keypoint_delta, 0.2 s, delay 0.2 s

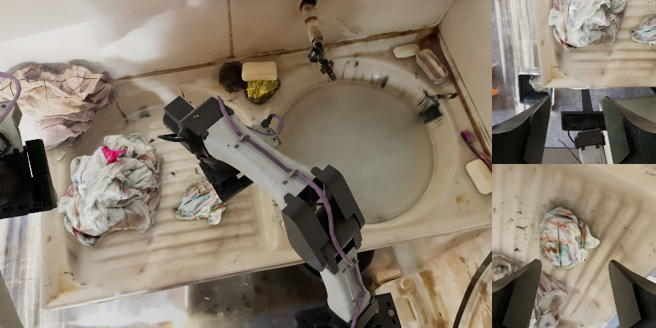R -48 846 330, 25 96 13, 49 -1 -87, 73. L -332 632 216, -9 88 46, 99 1 17, 57. Camera 946, 0 92 40, 100 0 0

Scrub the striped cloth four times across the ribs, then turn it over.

R502511500510504493512492485 L500499503505497506497500503
